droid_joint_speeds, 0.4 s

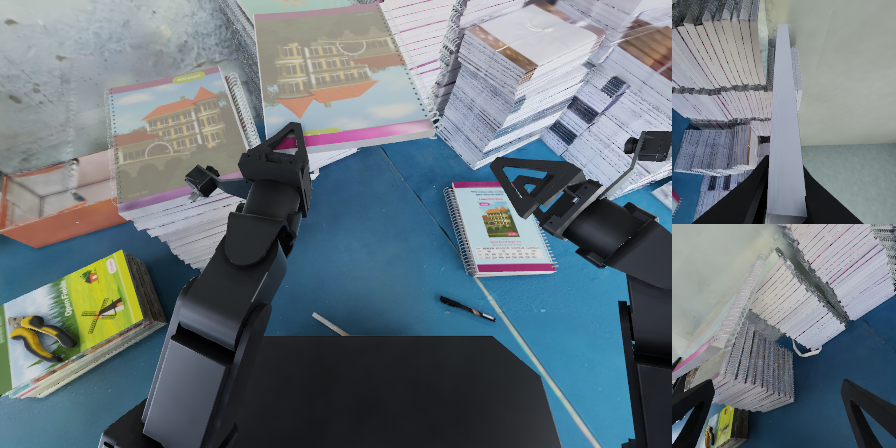R joints 12 19 -9 -128 -66 -7 46, 465 -207 476, 83 52 -21, 26 -70 -67, 99. L joints -4 -3 -22 128 90 31 12, 507 79 505, 98 -18 5, -5 0 100, 17. Torso joints 318. Base. Camera 218 27 784, 49 0 -87, 0 -100 0

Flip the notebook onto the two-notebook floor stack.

[-0.08, -0.09, 0.04, -0.08, -0.04, -0.14, 0.04, 0.00, 0.00, -0.01, 0.00, -0.01, 0.00, 0.00, 0.00, 1.00, 0.000, 0.000, 0.000, 0.000]
